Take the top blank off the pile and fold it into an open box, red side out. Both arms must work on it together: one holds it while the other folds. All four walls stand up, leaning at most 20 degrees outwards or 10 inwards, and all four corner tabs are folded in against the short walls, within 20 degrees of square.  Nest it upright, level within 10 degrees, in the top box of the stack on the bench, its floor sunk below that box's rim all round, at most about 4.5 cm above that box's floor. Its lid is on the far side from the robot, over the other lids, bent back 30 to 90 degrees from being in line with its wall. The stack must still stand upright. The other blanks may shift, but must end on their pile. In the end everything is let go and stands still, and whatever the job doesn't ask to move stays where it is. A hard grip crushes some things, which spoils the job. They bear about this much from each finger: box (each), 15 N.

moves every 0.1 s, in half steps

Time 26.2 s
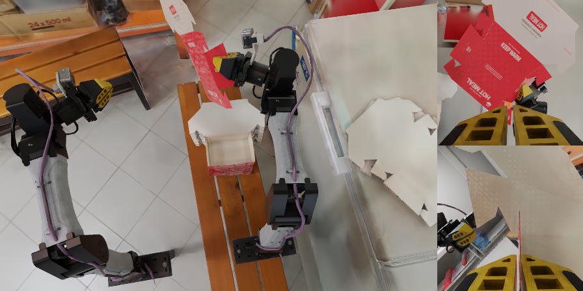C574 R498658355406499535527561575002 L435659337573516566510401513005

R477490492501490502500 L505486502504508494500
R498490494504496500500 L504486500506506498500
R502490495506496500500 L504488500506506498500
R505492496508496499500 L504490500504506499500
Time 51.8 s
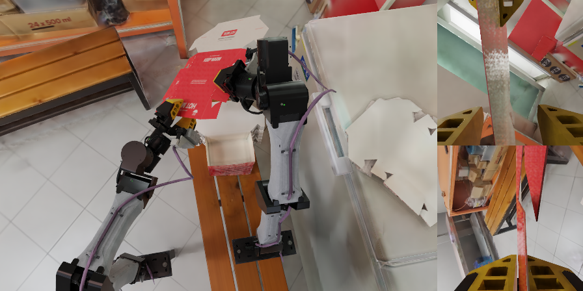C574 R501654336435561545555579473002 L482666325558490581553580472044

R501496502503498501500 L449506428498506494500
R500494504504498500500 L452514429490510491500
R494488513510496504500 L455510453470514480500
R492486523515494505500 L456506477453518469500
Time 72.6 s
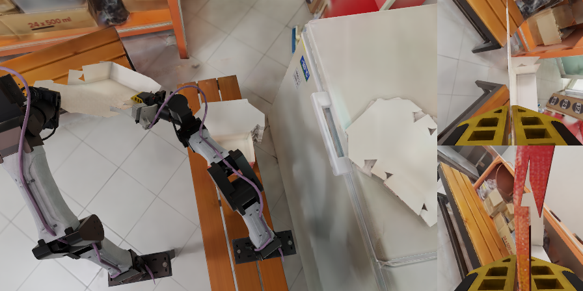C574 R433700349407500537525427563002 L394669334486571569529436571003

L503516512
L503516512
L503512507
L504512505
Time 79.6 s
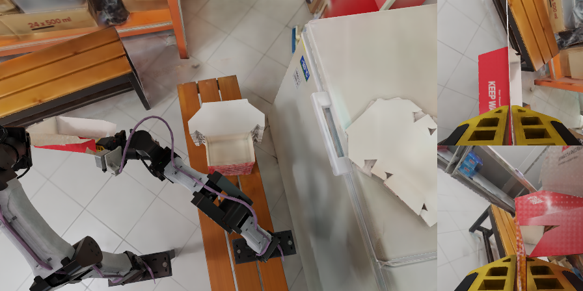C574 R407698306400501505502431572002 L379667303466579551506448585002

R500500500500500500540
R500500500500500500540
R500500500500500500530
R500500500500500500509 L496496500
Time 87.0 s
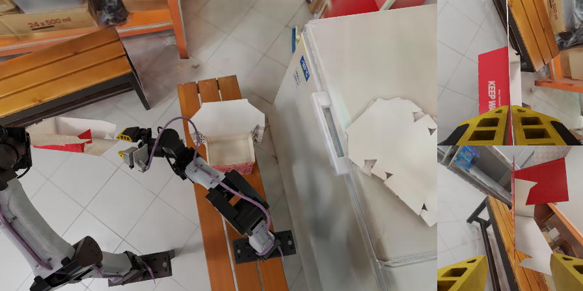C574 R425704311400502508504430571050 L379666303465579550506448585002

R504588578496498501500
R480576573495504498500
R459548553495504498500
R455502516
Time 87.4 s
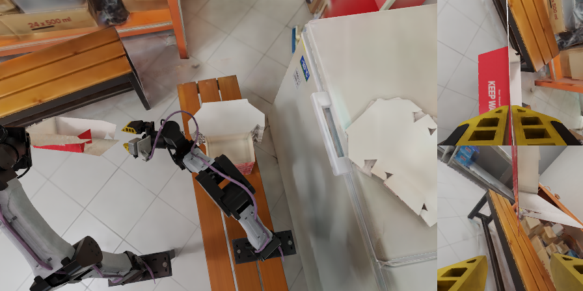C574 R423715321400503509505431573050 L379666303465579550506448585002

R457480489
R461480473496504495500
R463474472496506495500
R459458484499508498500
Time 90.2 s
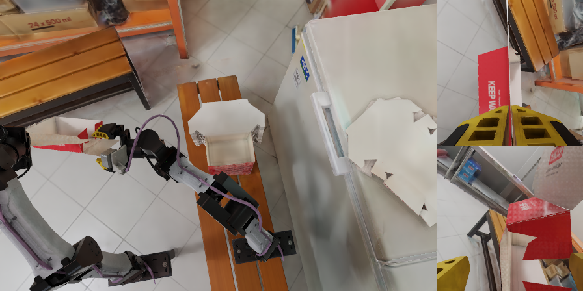C574 R413694307400495501504430572079 L379666303465579550506448585002

R540524568503480523500 L504498511503514503500
R530542546496496506500 L514502514503528507500
R526538526494510496500 L521506515504542511500
R526524500494518490500 L530510510505550513500
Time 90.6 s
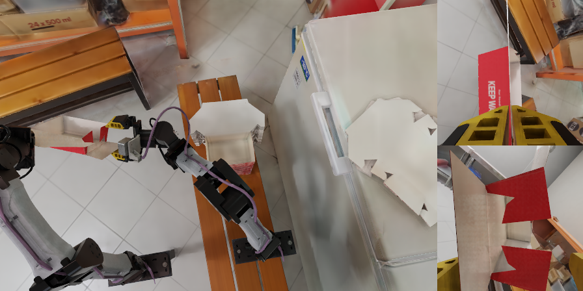C574 R418702314400493499504433574079 L382669305472580554516449584002

R529518486492524486500 L533504506508552514500
R527502482493526488500 L533500506509554516500
R524496479493528488500 L533500508509554516500
R523508482490530487500 L533506508508554514500
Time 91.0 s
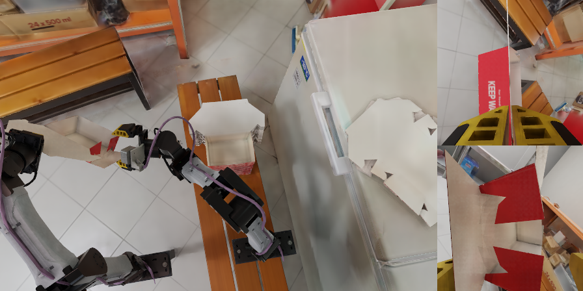C574 R423703309400499508507436577079 L386672305482578560537449577002

R522526485487530484500 L535510507508554514500
R520530485487530484500 L535512505508554514500
R521530487486530486500 L534510504508552514500
R520524490487528488500 L534506504507548512500
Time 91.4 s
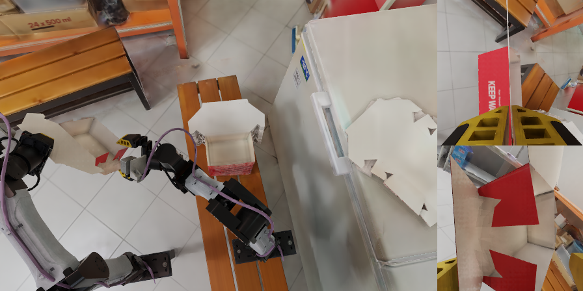C574 R425707303402507518510441580079 L391675305494577563556450566002

R517522493487526490500 L532504504507546512500
R516518496486524493500 L533506502506544510500
R516520496486524493500 L532510500506542510500
R516520496484522493500 L532512498506540509500
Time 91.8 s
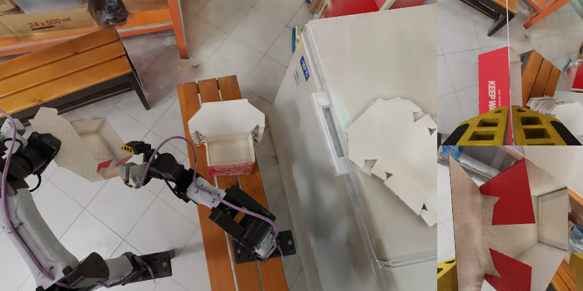C574 R427710299404512525515445582079 L395677306504576564569451554002

R513518495484522493500 L532510498506538509500
R511512496490516496500 L525504498507530506500
R509510496494512496500 L520504496503522503500
R509506501497508497500 L516502496503514501500
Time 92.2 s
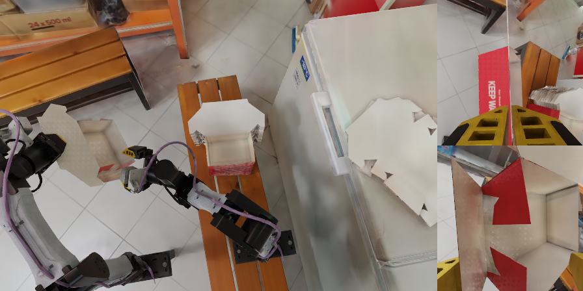C574 R427712297405515529518449584079 L397678306509576565576453545002

R507504506497508497500 L511502496502510499500
R507500506499506498500 L511502496502508499500
R507498506499506498500 L509502494502506499500
R507498506 L509502494501506497500
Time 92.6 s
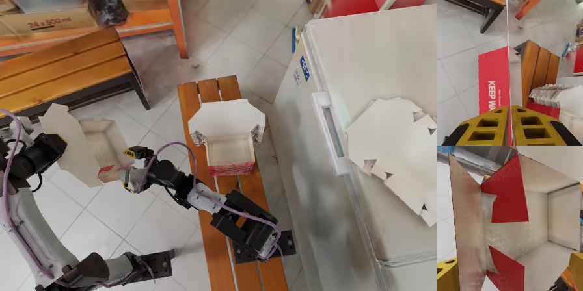C574 R427712297406515529518450585079 L398678306510575565577453543002

R507498506 L507500495
R504500505 L507498495
R503502503 L505498496
R501504502 L503498497
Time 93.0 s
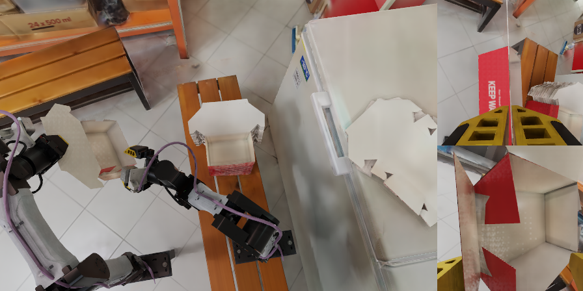C574 R428712297406516531520450584079 L399679306512575565577452541002

hold
hold
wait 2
R498520490488486487500
R497540482477474475500
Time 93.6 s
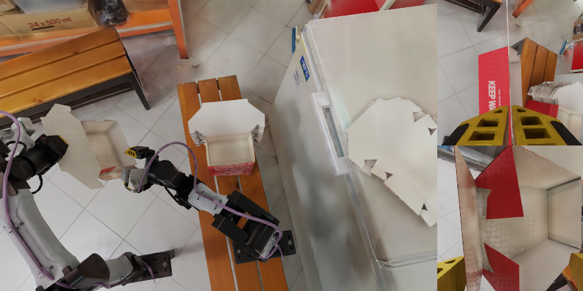C574 R428714297407520529517451586079 L399679306513575565577452541002

R495534487470466469500
R493516494468460470500
R497506503469462472500
R502514499470464469500
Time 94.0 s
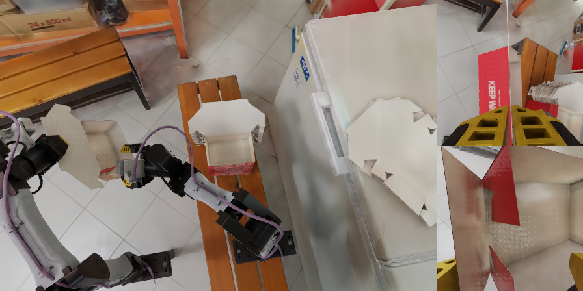C574 R426712298407533513499462592079 L399679306513575565577452541002

R504532488468466463500
R503548481466466460500
R506552483467468462500
R510548483470468463500
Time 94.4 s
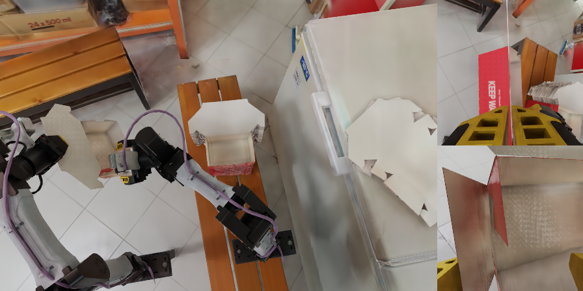C574 R424712298412547497482473595079 L399679306513575565577452541002

R514540481474472467500
R517534478476472473500
R520532475478474477500
R520532475478476477500
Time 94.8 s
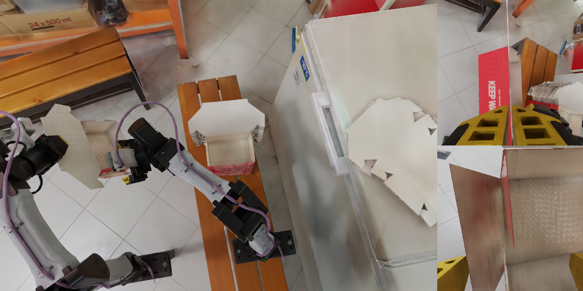C574 R425713296419556484470483594079 L399679306513575565577452541002

R513528484482480483500
R504522490485484489500
R498522494489488494500
R492520497490492497500
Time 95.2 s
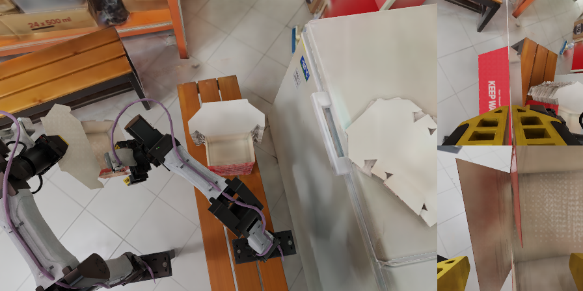C574 R425714295423560479465488593079 L399679306513575565577452541002

R494520496491494499500
R497518497492494501500
R497516499492494501460
R497516499492494501460
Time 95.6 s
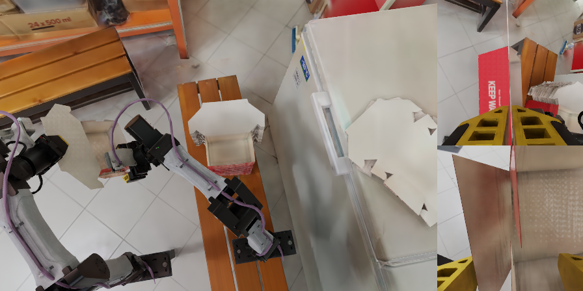C574 R425715295423560478464488593051 L399679306513575565577452541002

R497516499492494501460
R497516499492494501465
R497514499494494500474
R497506499496496501493
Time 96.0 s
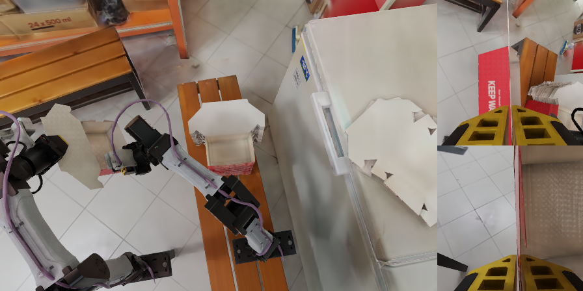C574 R425717294424560474462491592002 L399679306513575565577452541002

hold
R501496502
R501496502
hold
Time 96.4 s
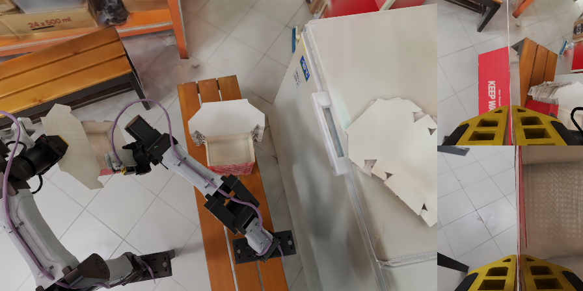C574 R425717294424559474462492592002 L399679306513575565577452541002

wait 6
L499502503
L500504504501498502500
L503506507
L506508509
L507512506
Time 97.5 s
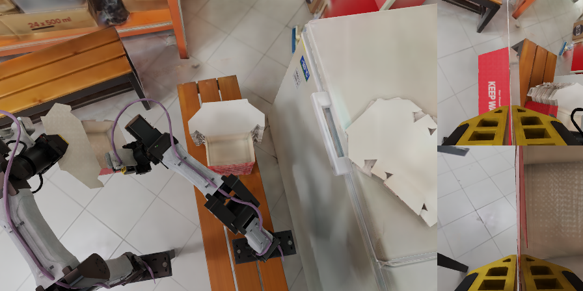C574 R425717294424559474462492592002 L399678306512575565577451541002

L508514503
R499500498500500500534 L506510500499500503500
R499500498500500500534 L504508499
R499500498500500500519 L504506499
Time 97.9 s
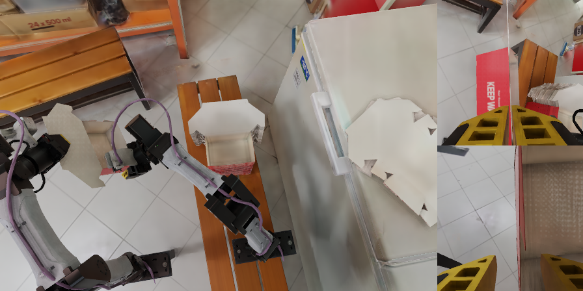C574 R425717294424559474462491592035 L399679307512575565577452541002

L504506499
R499498496499500498500 L506506498
R496496495499502496500 L506506500
R489486489 L506504500
R484482487498502494500
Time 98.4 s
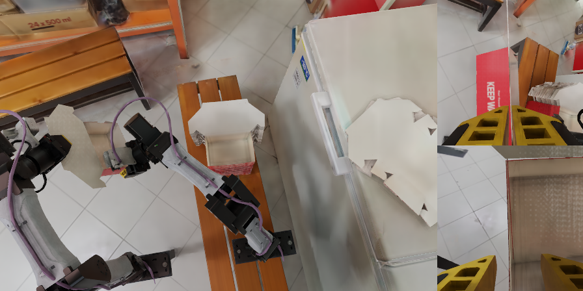C574 R424714295423558475462490592035 L400680307512575565577452542002

R479478480495502493500
R475478476496502491500
R476488477496504489500
R477496481496504489500
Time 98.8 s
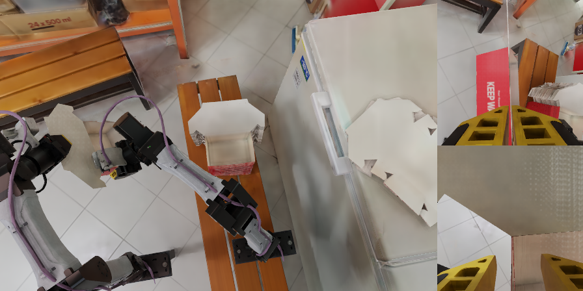C574 R419706292422556474461488591035 L400680306511575565578452541002

R487508488496504489500
R493516494496504489500
R499522498497504488470
R499524498498504490470
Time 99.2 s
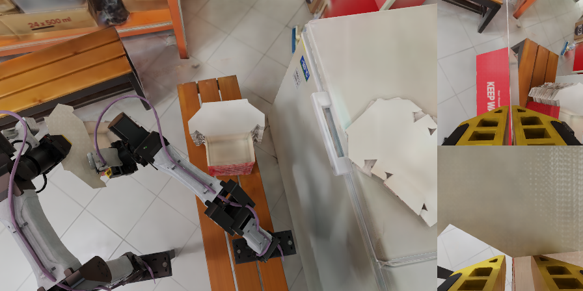C574 R417704291422556473461489591011 L400680307511575565578452541002

R499524498498504490486
R500522500499504492500
R500522500499504492500
R500522500499504492500
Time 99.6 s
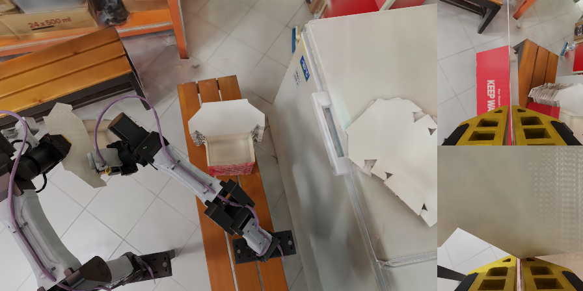C574 R417705291422557473461489591002 L400680307511575566578452541002

R500522500499504492500
R500520500499504492500
R500518500500504494500
R503516501498502494500
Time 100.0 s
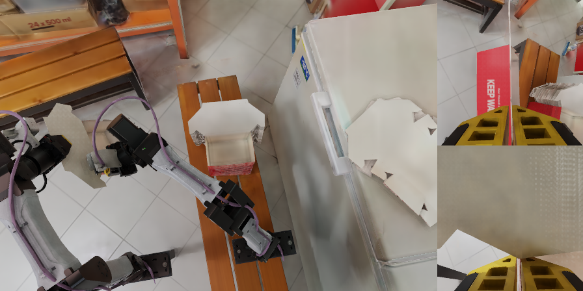C574 R417705291423558474462489592002 L400680306511575565578453542002

R503514503
R503514501
R503512501
R504508500
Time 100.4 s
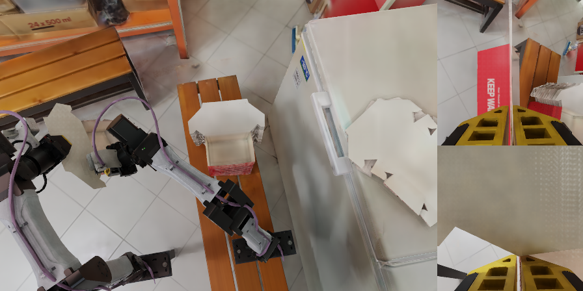C574 R417706291423559474462490592002 L399680306510576565578453542002

R504508500
R504508500
R504506500
R504506500
R503506501
R503506501
R502506499
R502504499 L501496502
R502504499 L501496502
L501496502
L501496502
L501494502
L501494502
L500496500498498505500
L497500499492496512500
L500496500489494520500
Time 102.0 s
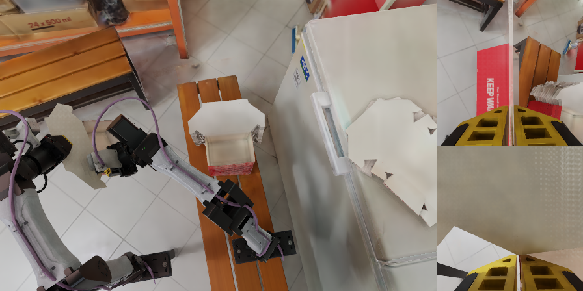C574 R417707291424559474462491592002 L400681306510577564578454542003

L503494503486494525500
L506492504488494524500
L507490506491494521500
L503492503494494513500
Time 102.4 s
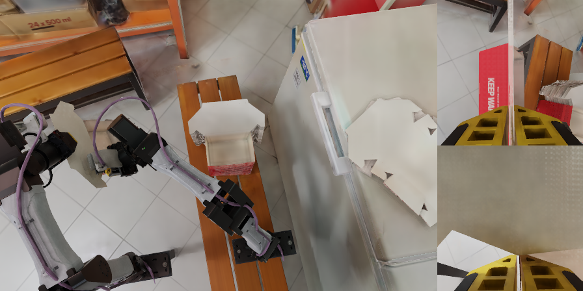C574 R417707291424559474462491592002 L403680308504580560583464543003

L501494502497494508500
L497494499498494505500
L497494499498494505500
L496494500498494505500
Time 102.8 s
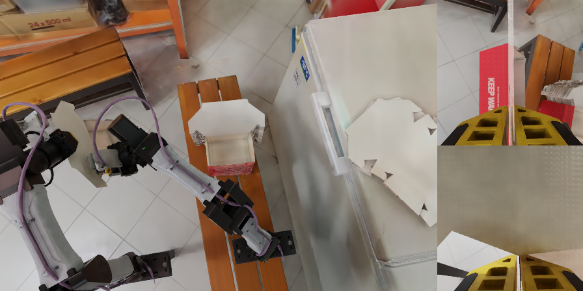C574 R417707291424559474462491592002 L403680308503580560583465543003

L496494500500494504500
L495494498500494504500
L495494498499494503500
L495494498
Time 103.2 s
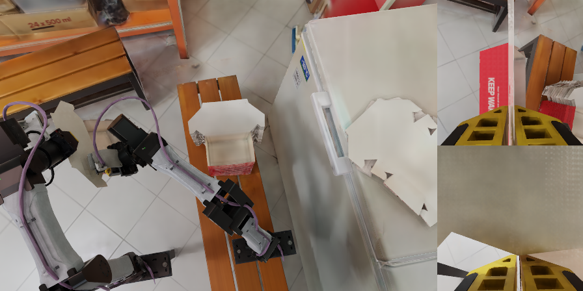C574 R417707291424559474462491592002 L403680308501581559583466544003

L496496500
L497498499
hold
hold
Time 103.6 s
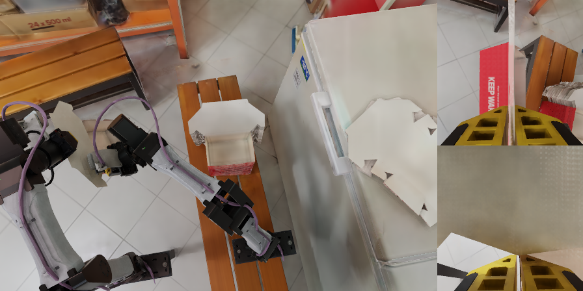C574 R417707291423559474462491592002 L403679308501581559583466545003

hold
L498498501501500502540
L498498501501502502540
R497492499 L496502500500502504530
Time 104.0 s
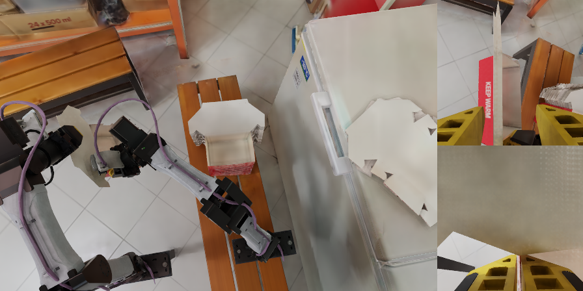C574 R419712291427563473463497593002 L403678308501580561582465545043

R492464501507498512500 L494510496497502503509
R488452503509498516500 L496512495497502503505
R488454503509498516500 L496512495
R490456502508498514500 L496512495
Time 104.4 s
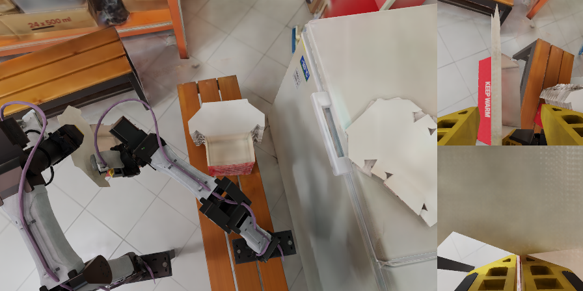C574 R418712291426562474463495593002 L403678308501579561582465544050

R493458499507498512500 L496512495
R497464497506498509500 L497510497
R497474497503498507500 L497506499
R497488497 L497502499
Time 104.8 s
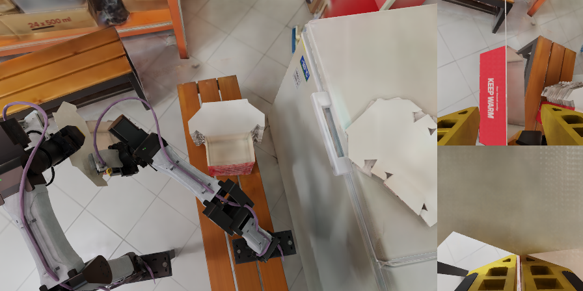C574 R418708292424560476463491592002 L403679308501580560583466544050

R497498497
L501498491496500500500
L506498483492500497500
L509480464491500495500
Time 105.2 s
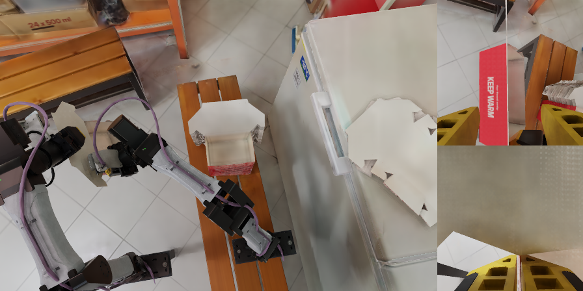C574 R417707291423559475463491592002 L404679307501581559583467544050

L509460449491502495500
L503442443499504498500
L501436444502506499500
R500504500 L492446438507506501500
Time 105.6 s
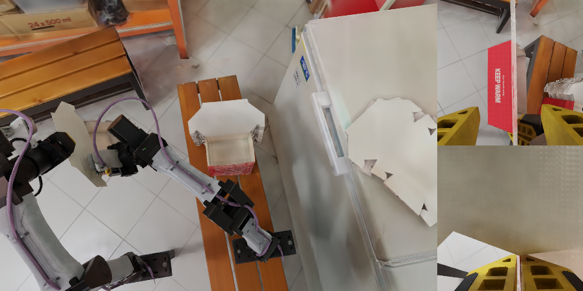C574 R417707291423559475462491592002 L401670300499580560584468544050

R500504500 L485450437510506504500
R500504500 L486468445510502503500
R500504500 L492476460506502500500
R500504500 L503488481
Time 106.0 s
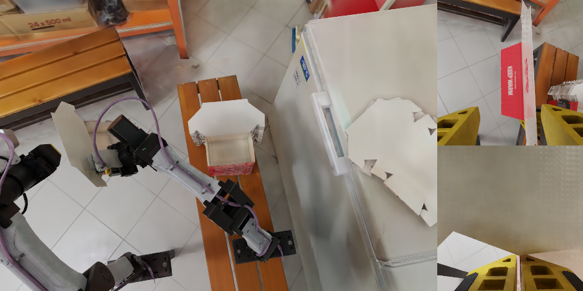C574 R417707291423559475462491592002 L397664292494577564584470544050

R500504500 L509500494500504494500
L509500501500504494500
L509500501500504496500
L509500501500502496500
